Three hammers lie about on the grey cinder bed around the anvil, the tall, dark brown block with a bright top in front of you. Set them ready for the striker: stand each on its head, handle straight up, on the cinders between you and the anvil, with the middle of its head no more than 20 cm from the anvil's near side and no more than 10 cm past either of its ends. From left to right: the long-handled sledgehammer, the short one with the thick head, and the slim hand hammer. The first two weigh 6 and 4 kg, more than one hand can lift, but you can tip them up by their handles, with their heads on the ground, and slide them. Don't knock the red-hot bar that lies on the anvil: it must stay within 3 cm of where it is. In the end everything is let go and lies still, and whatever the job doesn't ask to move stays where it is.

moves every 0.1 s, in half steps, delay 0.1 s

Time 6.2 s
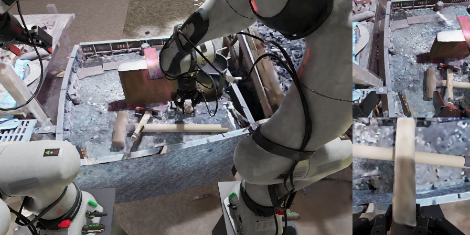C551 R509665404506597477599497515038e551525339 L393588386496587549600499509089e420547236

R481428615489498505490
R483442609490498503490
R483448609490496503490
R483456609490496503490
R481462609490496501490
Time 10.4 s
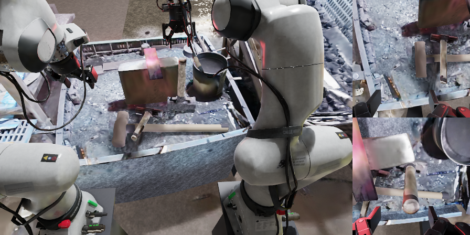C551 R502629461506597475599498514077e546546367 L419627385497597522600504497077e415531256

R614436403516510504500 L615656513464510497500
R630432378518512502500 L615652515464510497484
R640432359520512504500 L617648519464508497484
R645432349522512504500 L615642521464508497485
R650436344524514504500 L613638521464506497500
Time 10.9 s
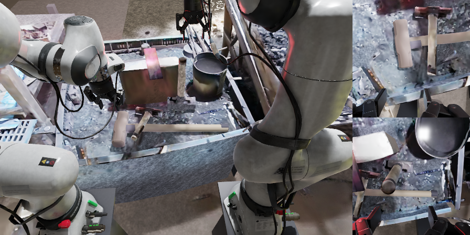C551 R520614451506599489600495507077e553529346 L437655385497600502599503489061e417520289

R650440342526514504500 L597616519470506497500
R648442343527514507500 L578594520476504498500
R644446345527514507500 L555564517486502499500
R639446349527514507500 L537540516492502501500
R637448352527514507500 L521518514
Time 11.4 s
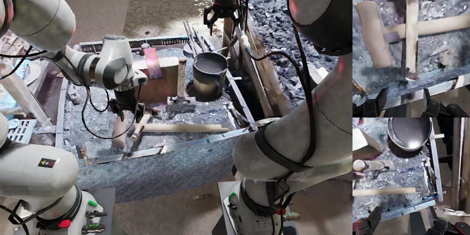C551 R545598432507600506600494498077e560519311 L450673386499599486599499485061e421521318

R632450356529512507500 L511504511
R630452360530512505500 L507496509
R630454362532512505500 L503494506
R630456364532512503500 L504496504
R631456366532512501500 L504496504
